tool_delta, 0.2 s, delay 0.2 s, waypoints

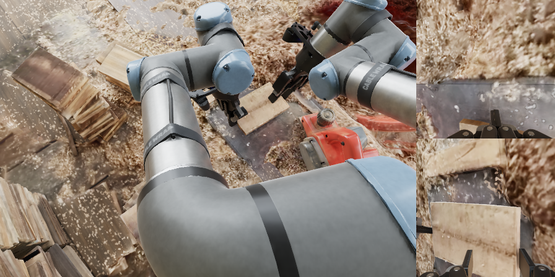R 189 770 426, -48 82 -31, 69 57 44, 53. L 63 779 356, 19 93 -30, -51 35 79, 0. Camera 811, 0 93 37, 100 0 0

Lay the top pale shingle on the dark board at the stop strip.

R499503510501500500499 L494501511500499501500
